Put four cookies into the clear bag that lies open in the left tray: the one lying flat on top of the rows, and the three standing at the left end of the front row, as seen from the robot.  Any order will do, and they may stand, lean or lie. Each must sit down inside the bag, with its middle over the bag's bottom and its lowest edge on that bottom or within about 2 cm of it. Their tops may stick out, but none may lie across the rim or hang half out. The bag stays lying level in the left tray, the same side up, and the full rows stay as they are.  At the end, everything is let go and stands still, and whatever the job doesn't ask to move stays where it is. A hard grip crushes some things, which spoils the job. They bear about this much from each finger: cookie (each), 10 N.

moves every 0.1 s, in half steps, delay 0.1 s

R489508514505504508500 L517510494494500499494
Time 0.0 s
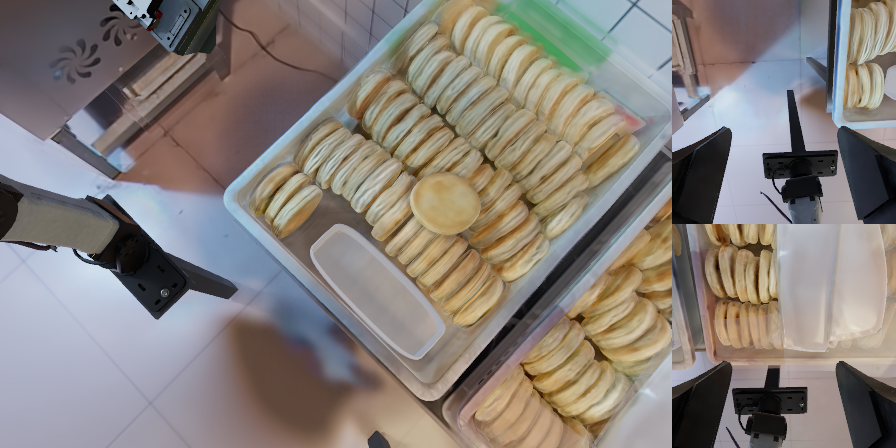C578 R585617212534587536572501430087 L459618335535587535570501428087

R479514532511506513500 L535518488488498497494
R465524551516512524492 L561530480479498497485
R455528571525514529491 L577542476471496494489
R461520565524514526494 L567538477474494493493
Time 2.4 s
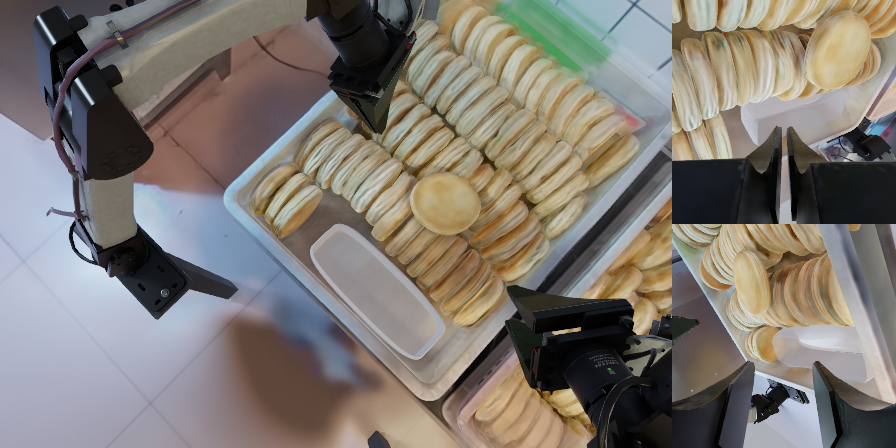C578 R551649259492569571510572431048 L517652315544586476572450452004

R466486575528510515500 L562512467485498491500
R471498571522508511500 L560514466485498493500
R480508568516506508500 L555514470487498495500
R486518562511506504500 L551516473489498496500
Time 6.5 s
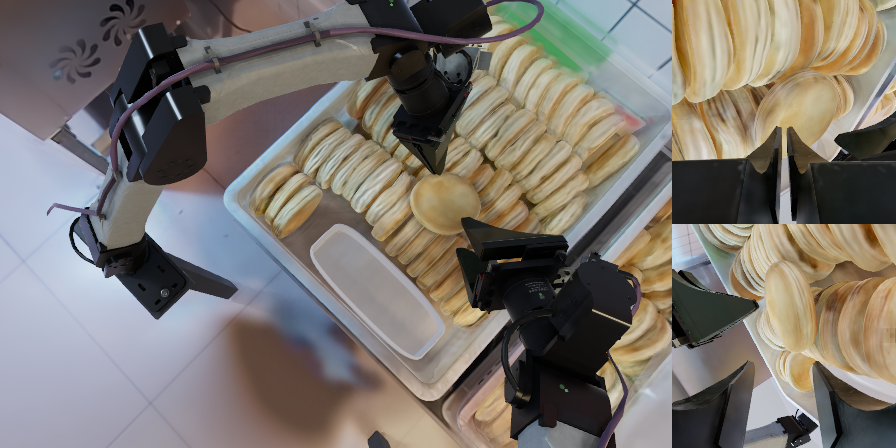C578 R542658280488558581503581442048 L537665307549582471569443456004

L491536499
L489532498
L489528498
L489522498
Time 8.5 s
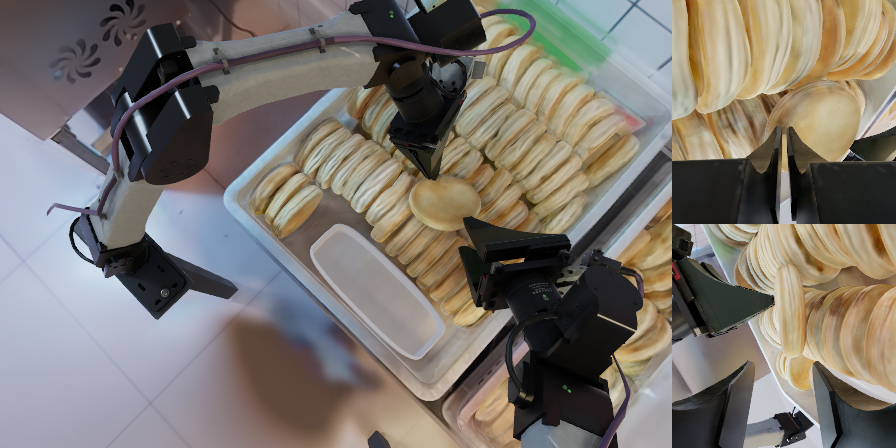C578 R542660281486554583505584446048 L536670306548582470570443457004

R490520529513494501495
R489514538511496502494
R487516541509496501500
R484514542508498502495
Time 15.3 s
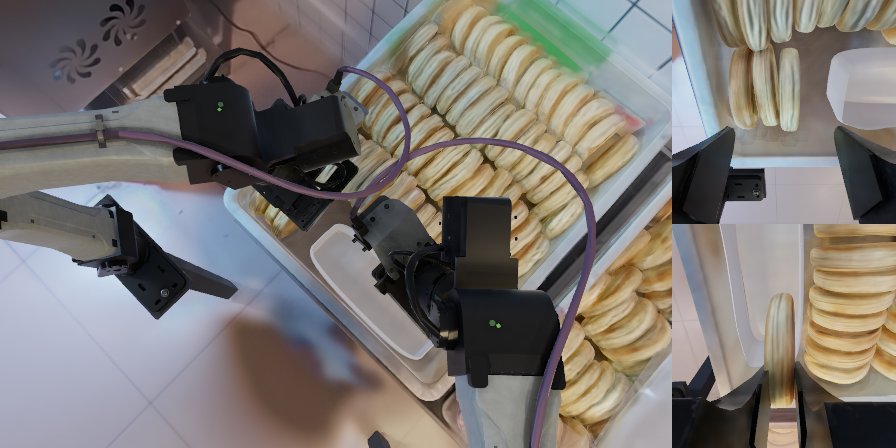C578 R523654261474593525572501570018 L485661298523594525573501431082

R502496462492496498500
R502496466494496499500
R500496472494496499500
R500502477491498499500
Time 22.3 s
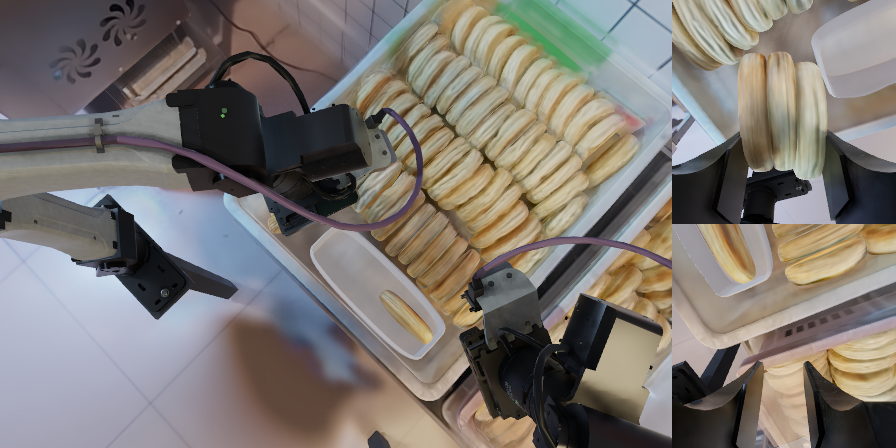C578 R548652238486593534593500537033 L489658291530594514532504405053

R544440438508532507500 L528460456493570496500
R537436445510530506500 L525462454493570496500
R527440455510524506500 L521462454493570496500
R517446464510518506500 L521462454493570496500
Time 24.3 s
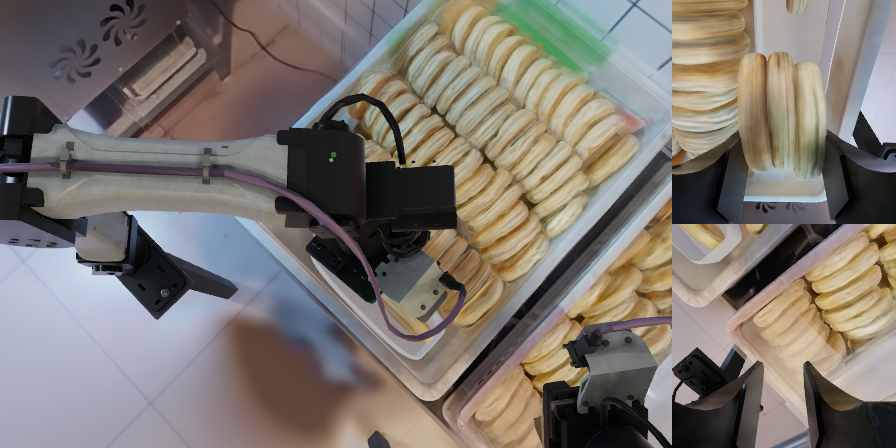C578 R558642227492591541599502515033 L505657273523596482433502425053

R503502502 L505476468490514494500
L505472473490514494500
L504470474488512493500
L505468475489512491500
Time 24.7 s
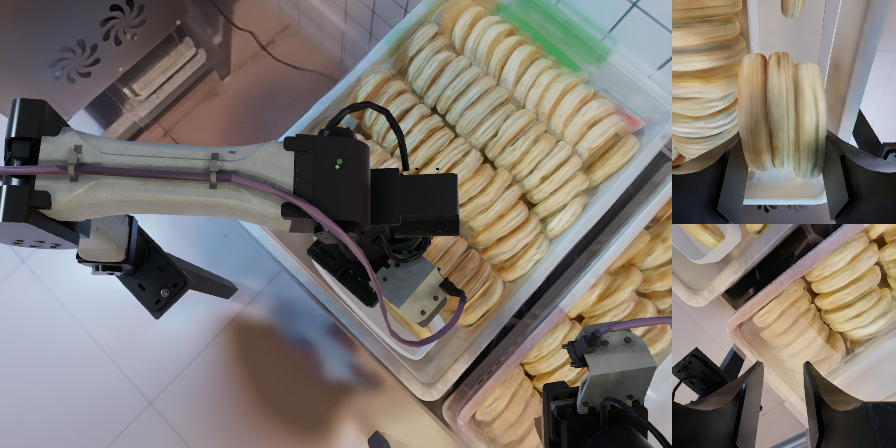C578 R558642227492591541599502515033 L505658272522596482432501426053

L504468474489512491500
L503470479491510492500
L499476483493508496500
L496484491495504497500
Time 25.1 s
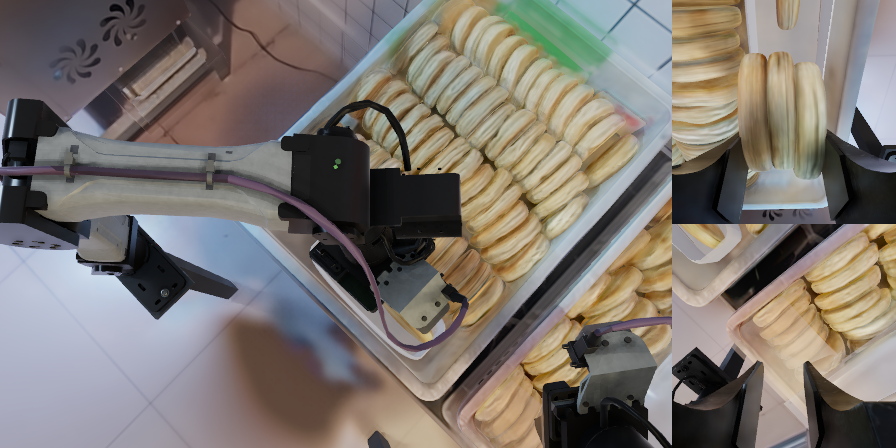C578 R558642227492591541599502515033 L507655269525594477429501429053

L492490498
L490494501
L492494502
L493494503
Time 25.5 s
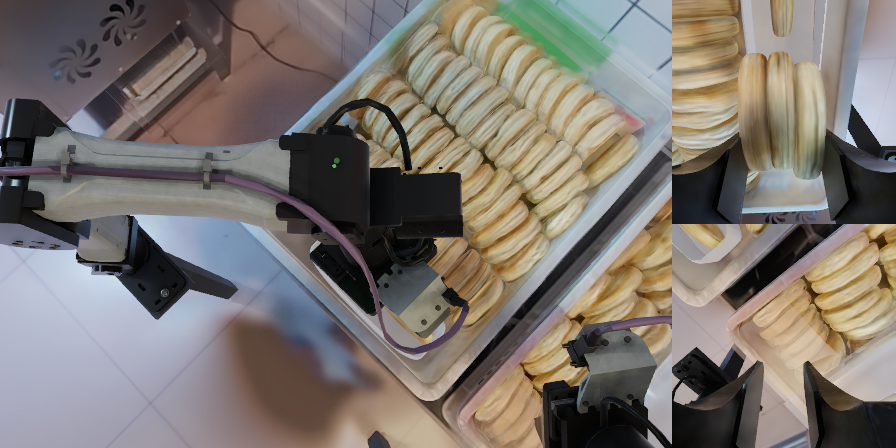C578 R558642227491591541599502515033 L506655269524594475428500430053

L496494502
L496494502
L496496502
hold
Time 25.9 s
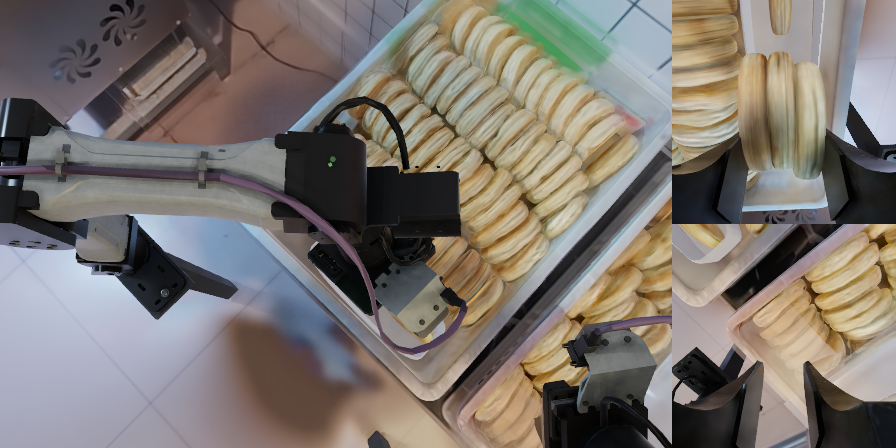C578 R558642227491591541599502515033 L506654269525594475428501430053

L498504503
L499506502
L499506502
L499506502
L499506502
L499506502
L499506502
L499506502
L499504502
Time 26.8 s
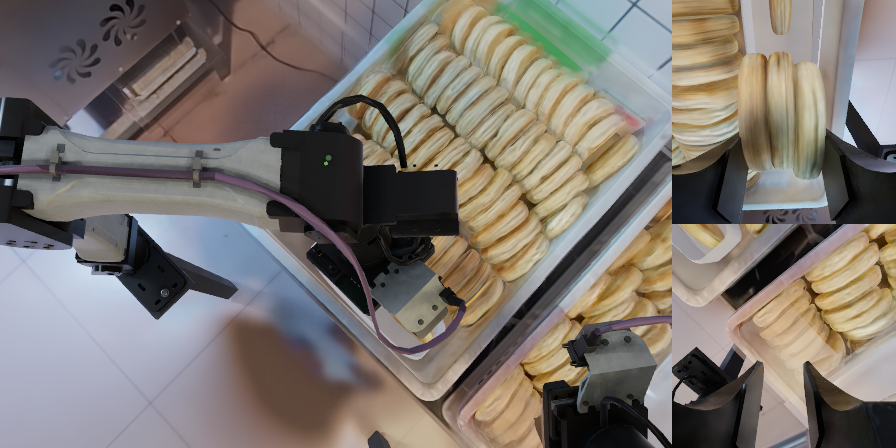C578 R558642227491591541599502515033 L506653269525594475428501430053

hold
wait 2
L503526502
L510548503
L511564504
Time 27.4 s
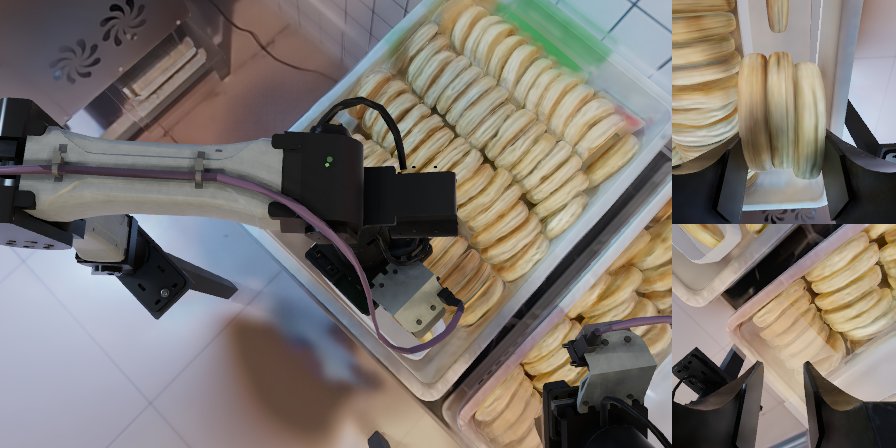C578 R558642227491591541599502515033 L504657269522594475428498430053

L523564504
L527560505501500491500
L527560505501500491500
L526552504501500491500
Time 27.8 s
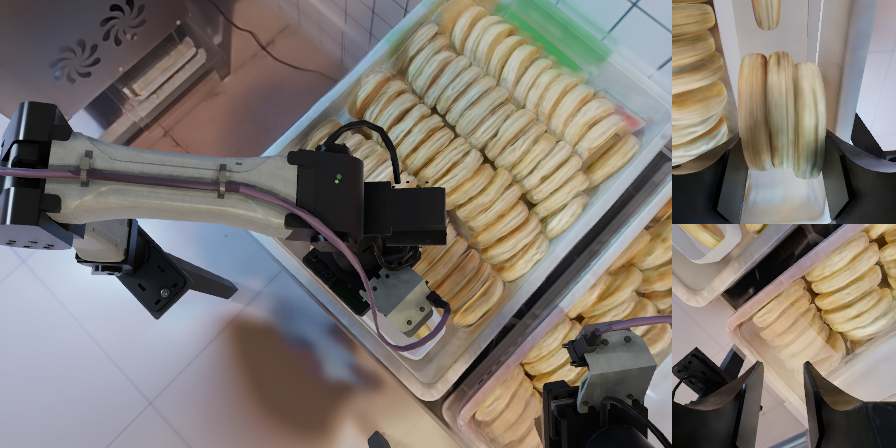C578 R558642227491591541599502515033 L503667269520595475429497430053

L523548504501500491500
L520542505501500491500
L519540504501500491500
L519530504501500491500
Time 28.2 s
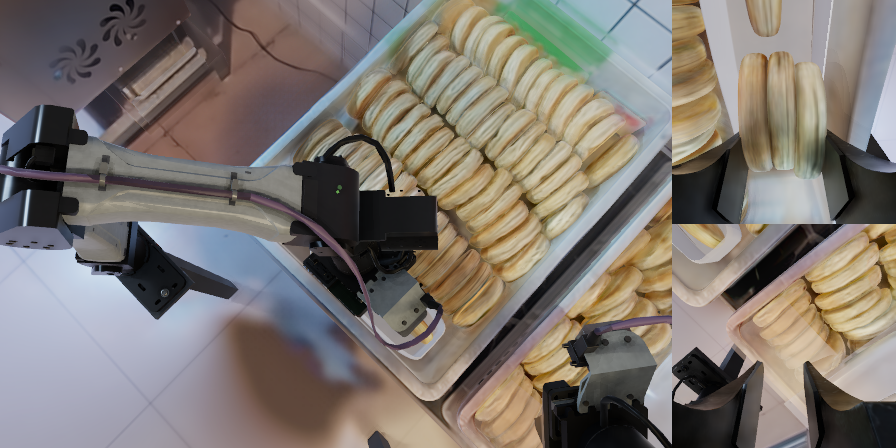C578 R558642227491591541599502515033 L503674269521595475428497430053

L520522505501500491500
L523514504501500494500
L520514505501500494500
L519512504500500496514
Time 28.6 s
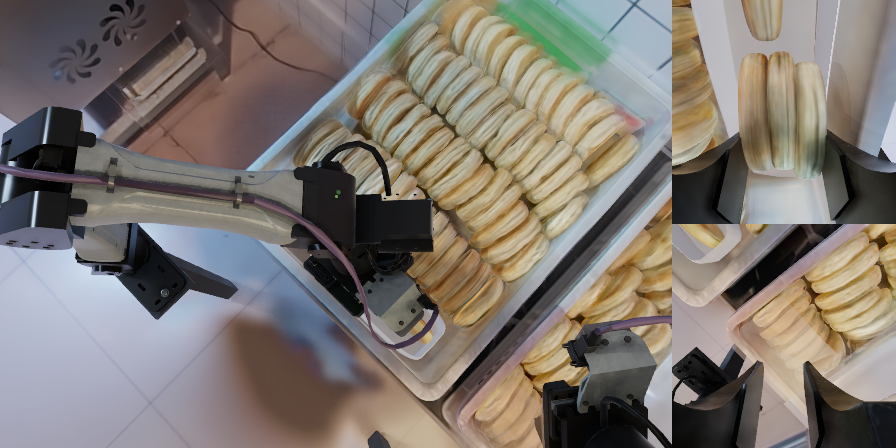C578 R558642227491591541599502515033 L503676269522594475428499430053

L516512505500500496513
L513512505501500498509
L509514505
L509512505
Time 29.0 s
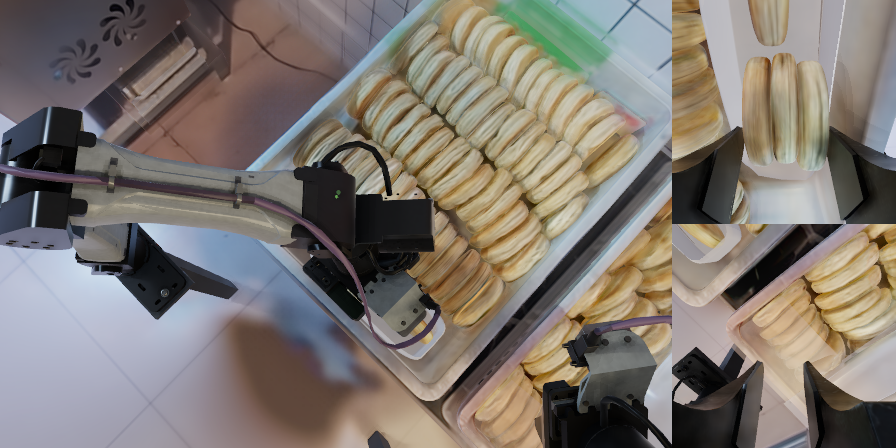C578 R558642227492591541599502515033 L504676269524594475428500430065

L509512505
L500488512
L492464516
L486436524
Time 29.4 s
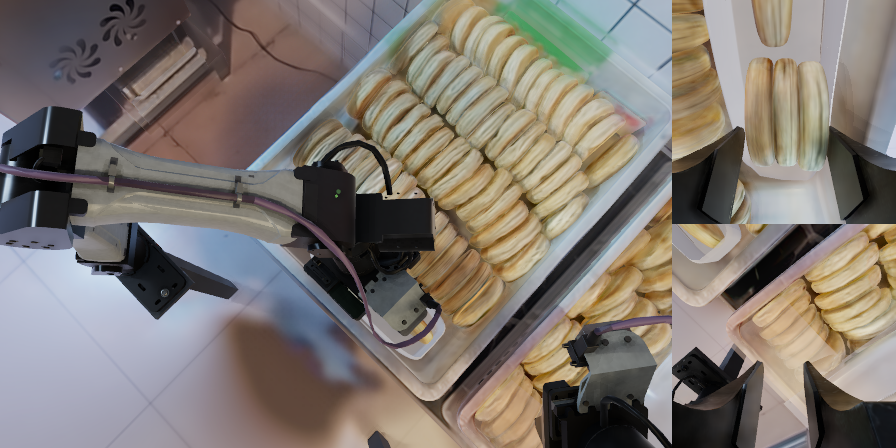C578 R559642227492591541599502515033 L505676269524594475429500430065

L479410527501500498500
L466398538500490496500
L447396545499482497500
L435408554498472496500
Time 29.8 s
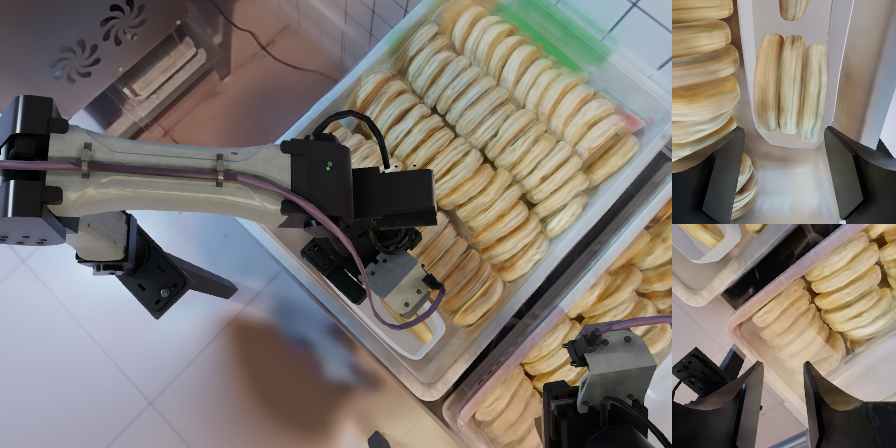C578 R559642227492591541599502515033 L503665276527594477432502426065

L431422557497464498500
L443446541496468500500
L441456537495464501500
L437462539493462503500
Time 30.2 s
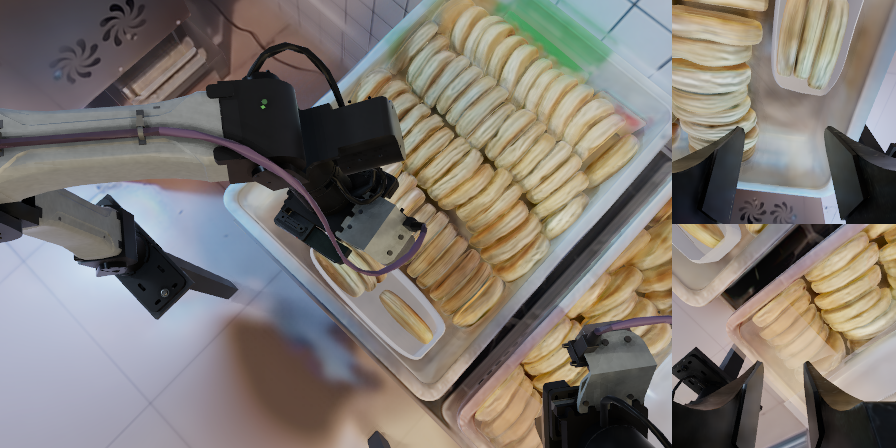C578 R559642227492591541599502515033 L497655285535592482445504417065

L441470532495466504500
L438466537493462503500
L437466535493462503500
L440472534495464504500
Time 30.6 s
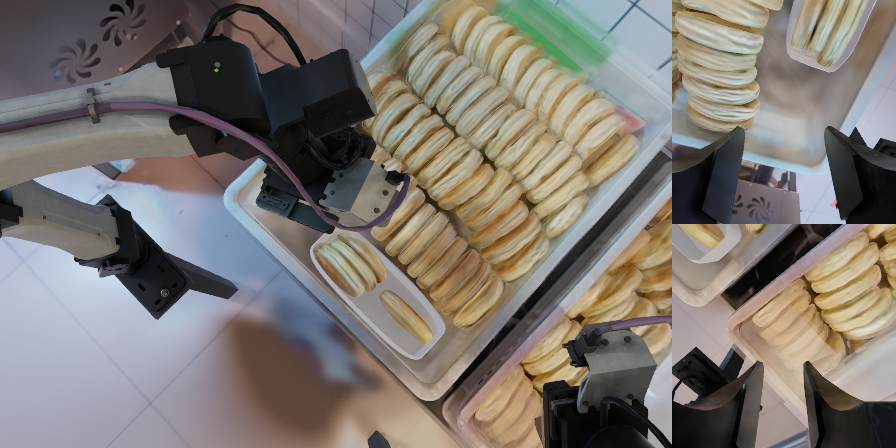C578 R559642227492591541599502515033 L492650292539591486459504409065

L444472527495468504500
L451474520496472502500
L454476522496474502500
L458476519496476502500
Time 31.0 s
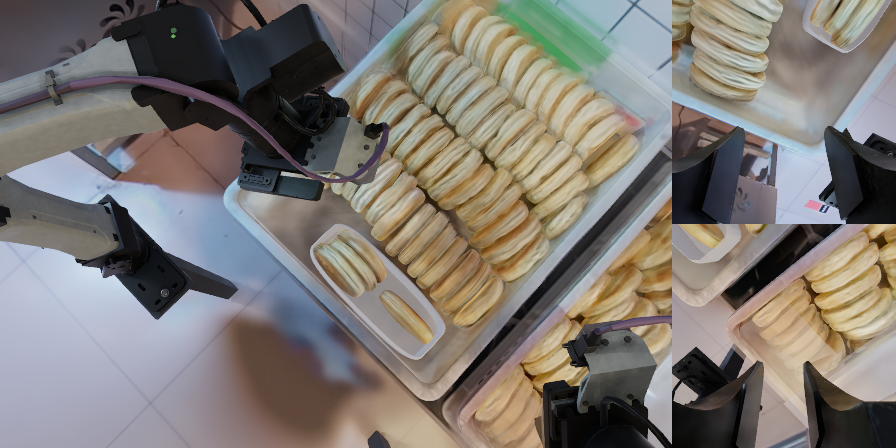C578 R559642227492591541599502515033 L486647299541591491474502403065

L465478512497482501500
L470478508497484501500
L475476506498486499500
L475474506498486499500
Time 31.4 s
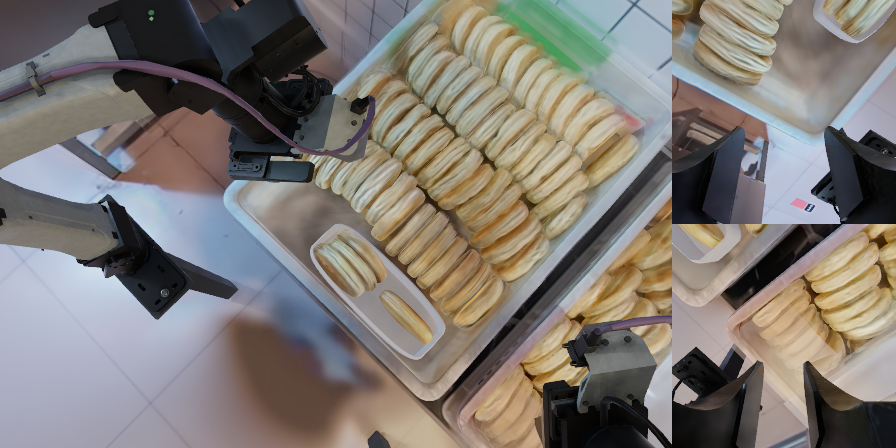C578 R559642227492591541599502515033 L483646302541591493481501402065

L477474507498486499500
L478472506499486497500
L482470503500488496500
L486470501500490496500
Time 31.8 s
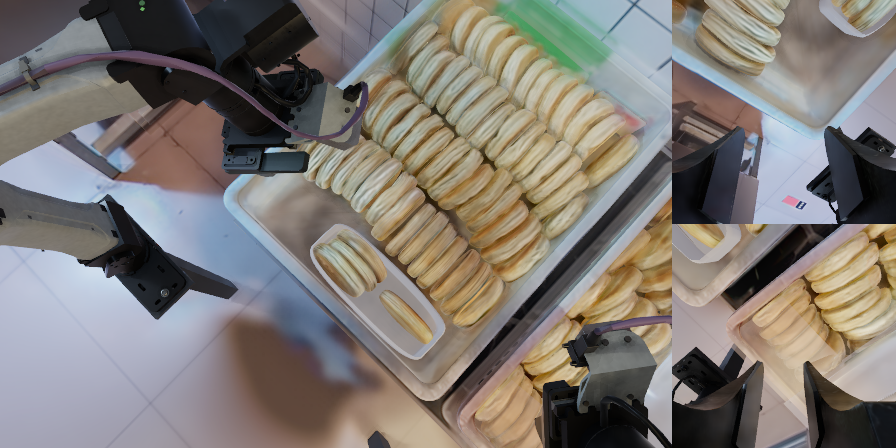C578 R559642227492591541599502515033 L481646304540591495486500401065

L488472497500492496500
L490474497499494497500
L490476497499494497500
L492476498
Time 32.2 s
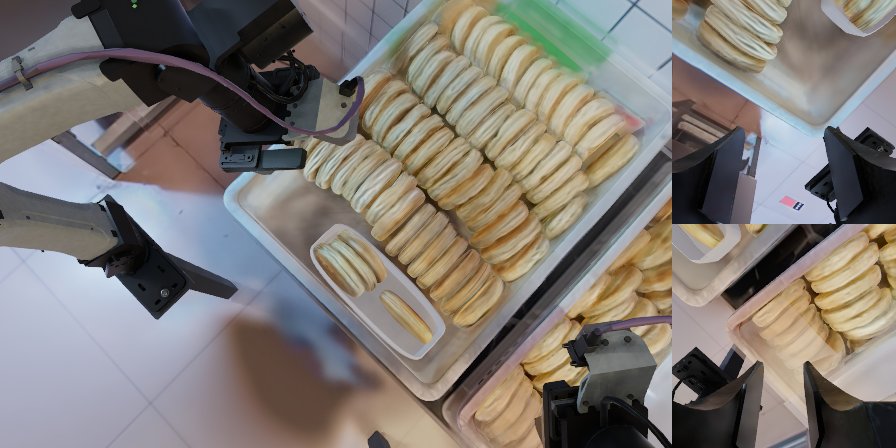C578 R559642227492591541599502515033 L480645304541591495487501401065

L493478496
L493480496
L493488496
L495494497
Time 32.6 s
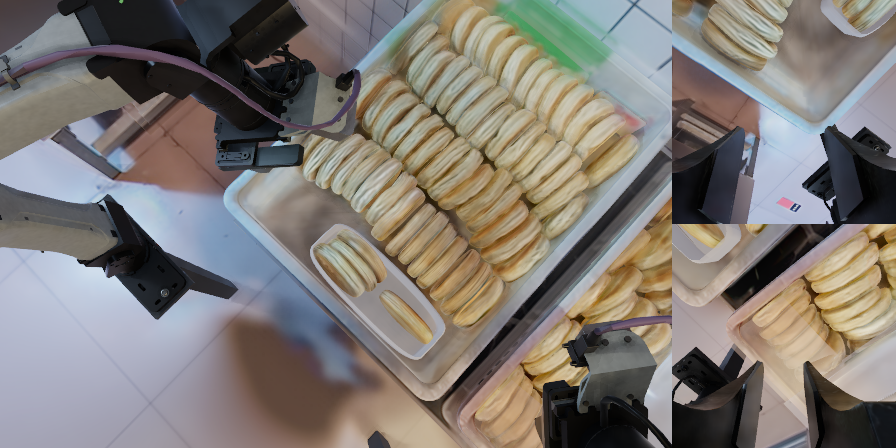C578 R559642227492591541599502515033 L479642304542591496489501401065

hold
hold
hold
hold
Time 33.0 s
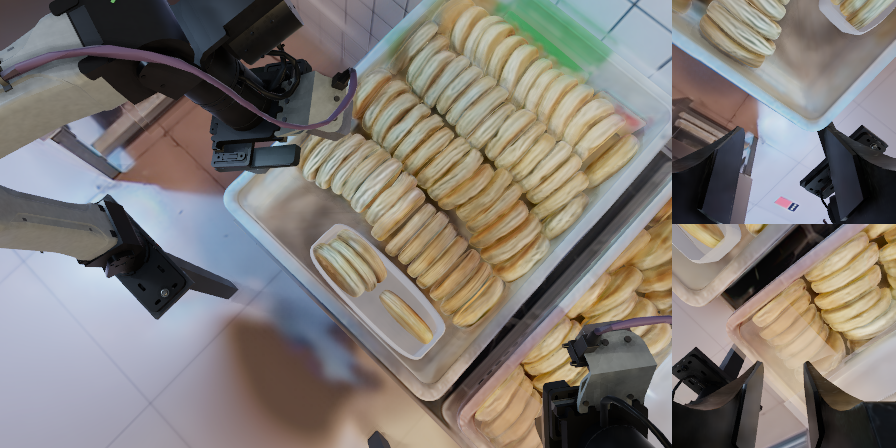C578 R559642227492591541599502515033 L479642304542591496490500401065

hold
hold
hold
hold
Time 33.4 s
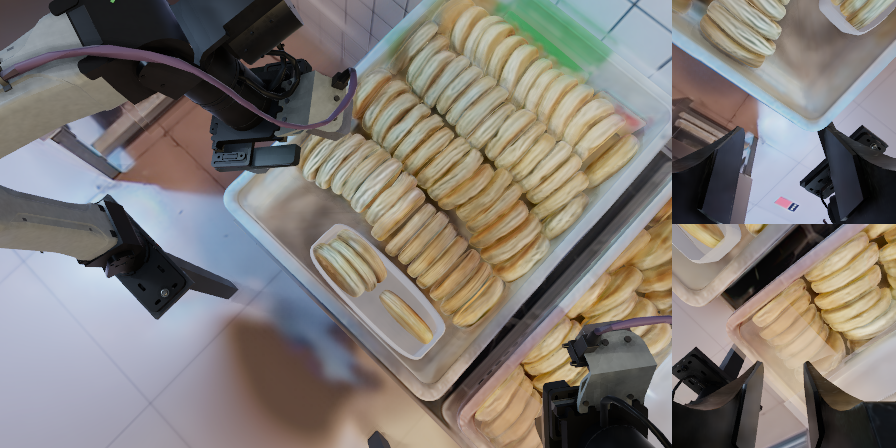C578 R559642227492591541599502515033 L479642304542591496490500401065

hold
hold
hold
hold
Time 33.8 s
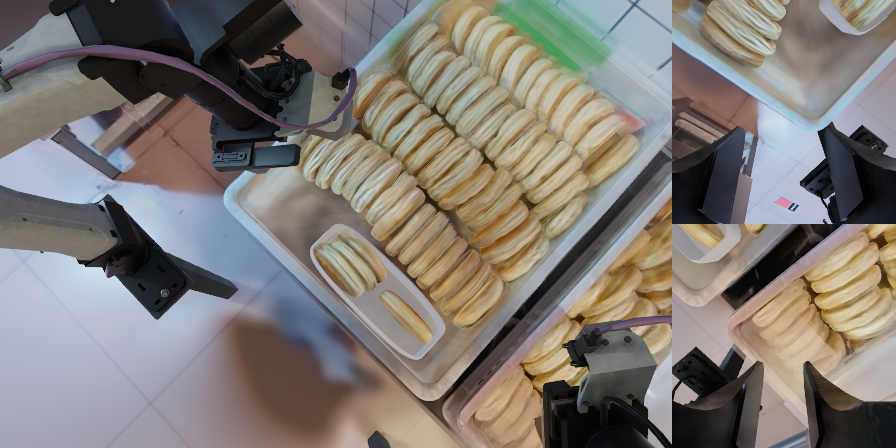C578 R559642227492591541599502515033 L479642304542591496490500401065

hold
hold
hold
hold
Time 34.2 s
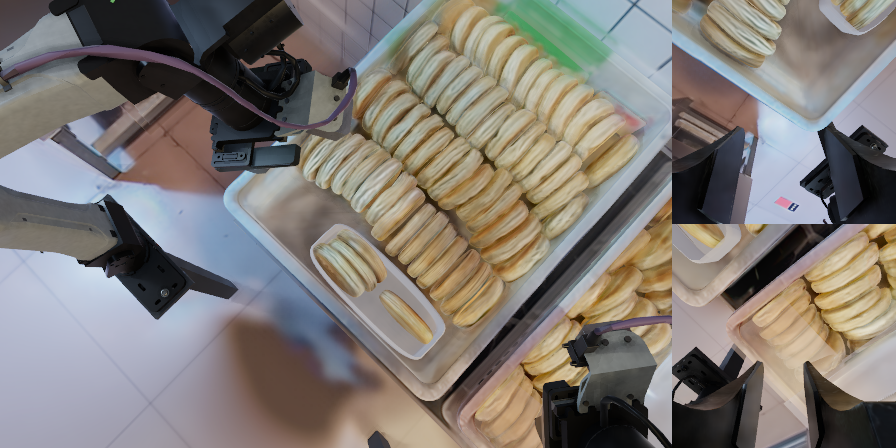C578 R559642227492591541599502515033 L479642304542591496490500401065

done
